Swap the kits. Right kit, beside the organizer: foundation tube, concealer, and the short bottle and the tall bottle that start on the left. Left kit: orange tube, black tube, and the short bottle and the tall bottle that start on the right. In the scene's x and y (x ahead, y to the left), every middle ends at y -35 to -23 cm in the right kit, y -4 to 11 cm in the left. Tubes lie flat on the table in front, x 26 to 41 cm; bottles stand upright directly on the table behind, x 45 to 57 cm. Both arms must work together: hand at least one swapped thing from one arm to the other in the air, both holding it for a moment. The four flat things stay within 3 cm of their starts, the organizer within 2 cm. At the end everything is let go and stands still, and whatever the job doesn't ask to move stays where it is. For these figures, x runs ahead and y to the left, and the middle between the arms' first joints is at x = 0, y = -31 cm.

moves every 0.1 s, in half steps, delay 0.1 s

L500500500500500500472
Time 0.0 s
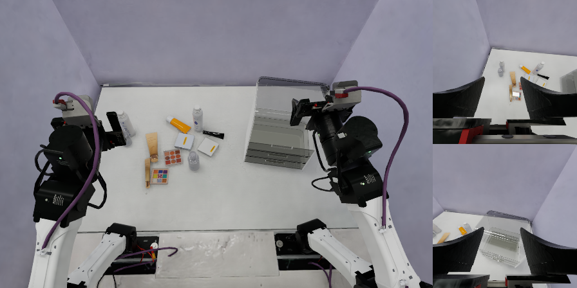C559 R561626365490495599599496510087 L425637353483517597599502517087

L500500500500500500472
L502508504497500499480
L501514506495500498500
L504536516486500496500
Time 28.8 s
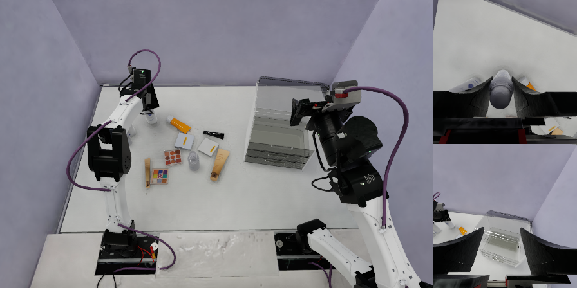C559 R561626365490495599599496510087 L430711430479572566594498533045

L491522496499494503490
L491520496
L491522496
L491522496
L491522496
L491522496
L491520496
L493520495
L494514497
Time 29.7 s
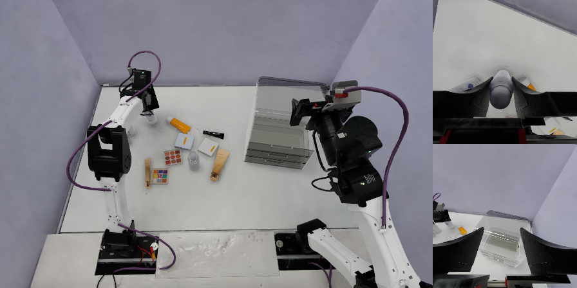C559 R561626365490495599599496510087 L430712430477572565594499534045

L496508500
L496506502
L497506499
L497506499
L497506499
L497506499
L497506499
L497506499
L497506499
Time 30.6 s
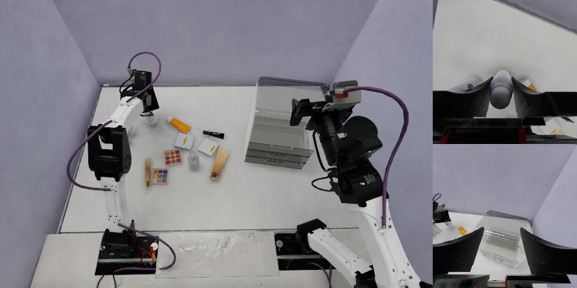C559 R561626365490495599599496510087 L429713430477572565594499535045

L499504498
hold
hold
hold
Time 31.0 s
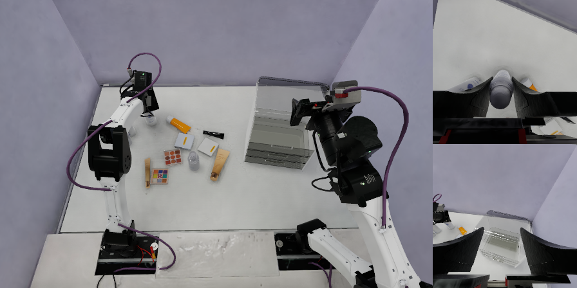C559 R561626365490495599599496510087 L429714430476572565594499535045

hold
L500500500500500500533
L500500500500500500533
L500500500500500500530
L500504496
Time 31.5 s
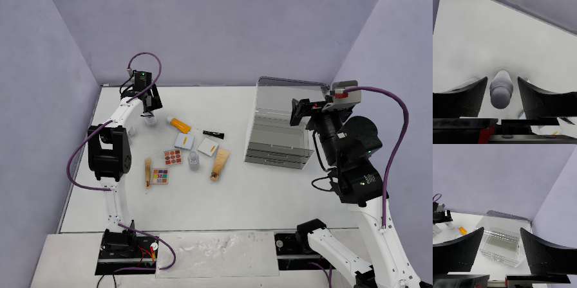C559 R561626365490495599599496510087 L429713430476571566593499536073

L502504495
L501506493
L501506493
L501504493
L501504493
L501494493500502500500
L501480493
L501468490503502501500
L504452486504502500500
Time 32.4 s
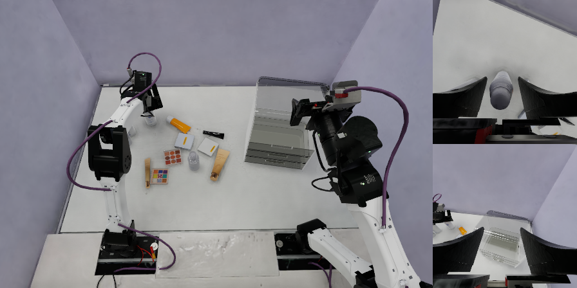C559 R561626365490495599599496510087 L429713431476571566593499536076

L508434473
L513414461
L516390438
L522376424
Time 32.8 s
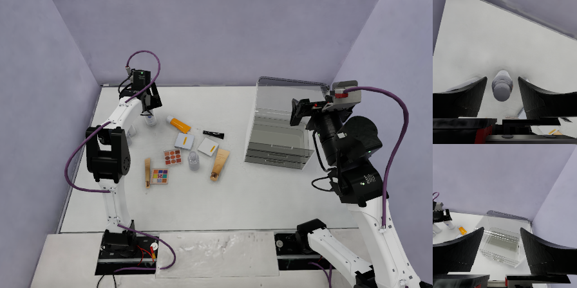C559 R561626365490495599599496510087 L429710430476570567593498536076

L505378410496506500500
L492388402491512500500
L460422399489520501500
L435450399488528502500
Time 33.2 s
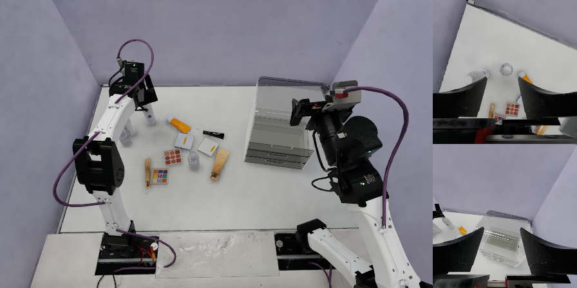C559 R561626365490495599599496510087 L428690420476567570593496536076

L417496404486530503500
L420526414486534503500
L453542435488534502500
L479538457496536500500
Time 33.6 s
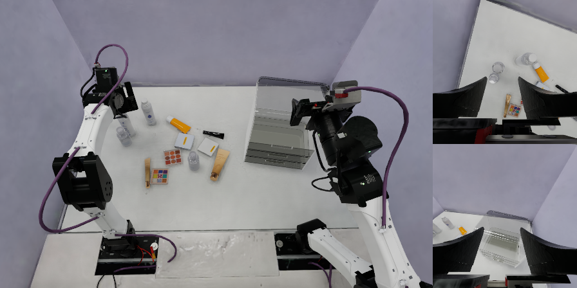C559 R561626365490495599599496510087 L412689406478571567595499531076

L498514480503530501500
L504496491507526501500
L509478500510520501500
L512474500509518500500
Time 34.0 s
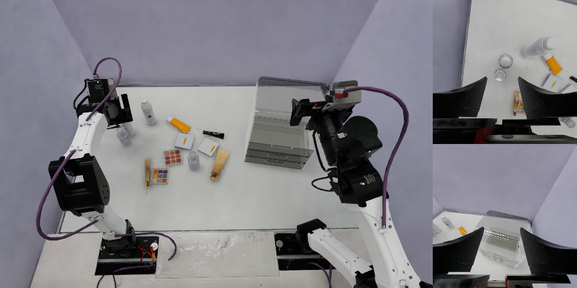C559 R561626365490495599599496510087 L409697402484574566597500523076

L512476498507514501500
L511480496504512500500
L511480494504510500500
L510480492504510500500
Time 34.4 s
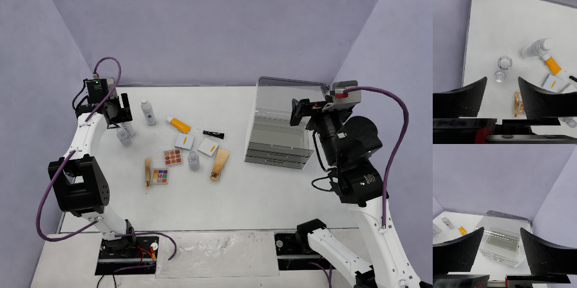C559 R561626365490495599599496510087 L409696403485572567598500521076

L510482492504510500500
L510482492504510498500
L510482492504510498500
L510482492504510498500
L510482492504510500500
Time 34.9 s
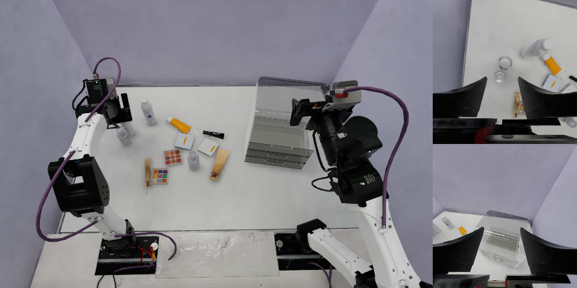C559 R561626365490495599599496510087 L409696403485572568598500521076

L512482493503510501500
L512482493503510501500
L512480493503510501500
L512480493502510499500
L512480493503510501500
L512480493503510501500
L512480493503510501500
L512480493503510501500
L512480493502510499500
L511482494502510499500
L511488494502508499500
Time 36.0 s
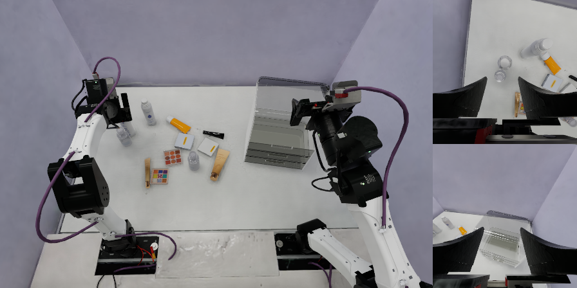C559 R561626365490495599599496510087 L409695402486571569598500520076

L508494493499506498500
L506496494
L506496494
L506496494
L506496494
L504502498
L503508501
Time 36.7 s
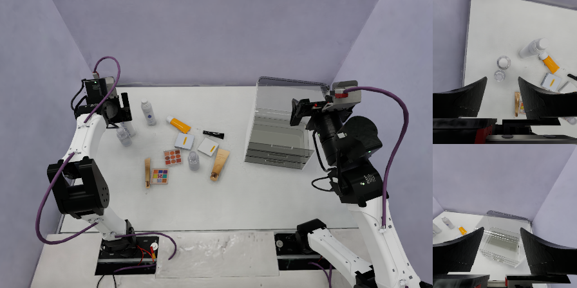C559 R561626365490495599599496510087 L410694402488571569598500518076

L499526514
L496544525
L494570542
L491596553
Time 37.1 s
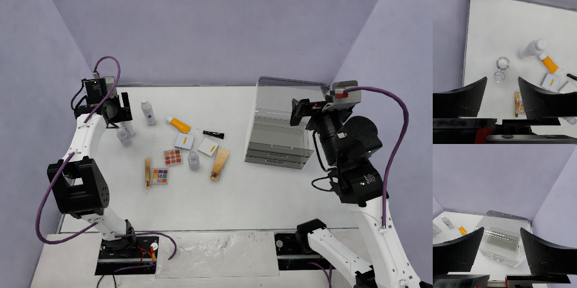C559 R561626365490495599599496510087 L410694404488570570599499517076

L491606553
L492596548
L494570542
L493550538
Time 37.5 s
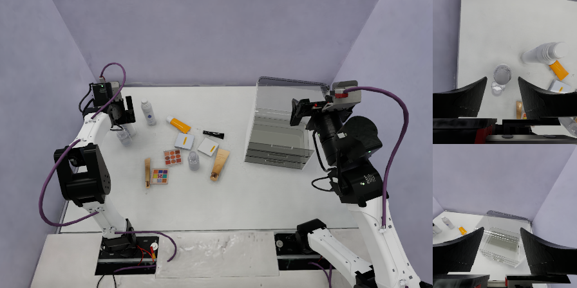C559 R561626365490495599599496510087 L409706409489572568599499517076

L496540530
L496538523
L497532515
L498530513
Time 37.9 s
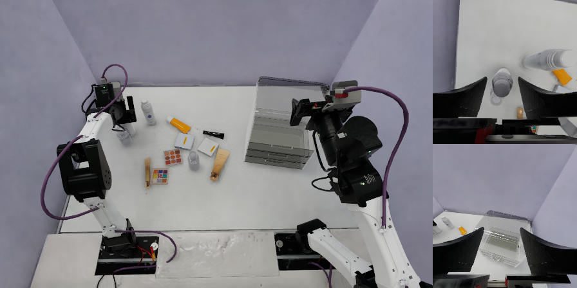C559 R561626365490495599599496510087 L408710413488571570599499517076

L500528509
L499528507
L499528507
L498528505
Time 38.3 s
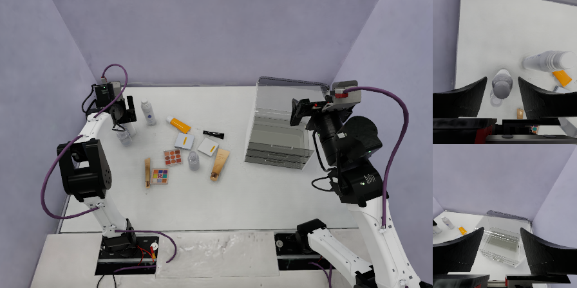C559 R561626365490495599599496510087 L408710413488570570599499517076

L498530505
L498530505
L498530505
L498528505
L500530504
L500526504
L499520503
L499518503
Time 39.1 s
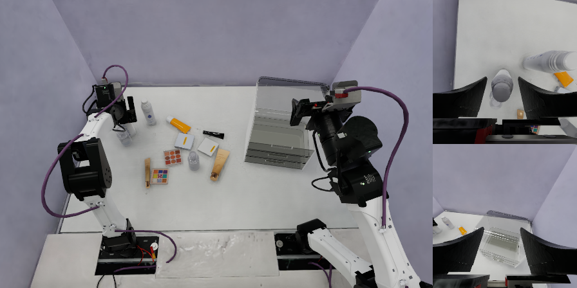C559 R561626365490495599599496510087 L408711414489571570599499517076

L499518503
L499518503
L499518503
L500518500
L500514500
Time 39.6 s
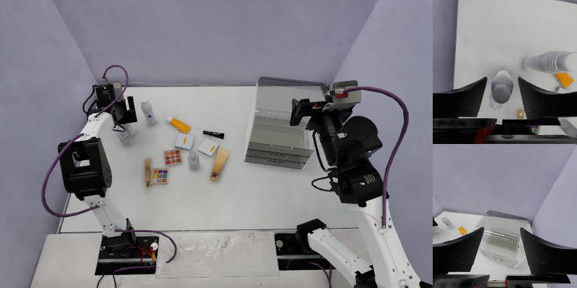C559 R561626365490495599599496510087 L408712414489571570599499517076

L500512500
L500512500
L500514500
L500514500
L500512500
L500514500
L500514500497500499460
L500514500497500499460
L500514500497500499460
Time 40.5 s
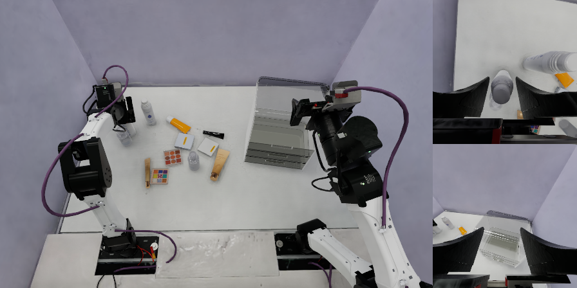C559 R561626365490495599599496510087 L408712414489571570599499517054

L500514500498500501460
L500514500497500499460
L500512500497500499460
L500512500
